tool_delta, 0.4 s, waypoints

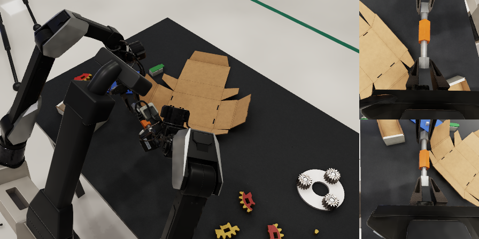R -82 855 679, -33 63 70, 85 -13 51, 18. L -148 860 791, 34 74 -58, -85 -1 -52, 22. Camera 964, 0 76 65, 100 0 0

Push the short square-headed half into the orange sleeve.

R504501506500500501482 L500500500500500500478
